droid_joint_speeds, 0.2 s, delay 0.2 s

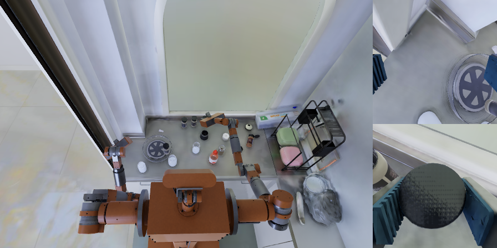R joints 144 -89 -98 -48 25 60 -26, 746 -167 83, 62 33 -72, 47 -88 0, 43. L joints -104 -98 98 -136 11 116 -38, 467 385 167, 56 -1 -83, 51 -79 35, 88. Camera -171 28 1332, 57 -3 -82, -2 -100 3

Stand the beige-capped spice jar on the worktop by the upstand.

[0.00, 0.00, 0.00, -0.01, 0.00, 0.00, 0.00, 0.31, 0.00, 0.00, 0.00, 0.00, 0.00, 0.00, 0.00, 0.00]
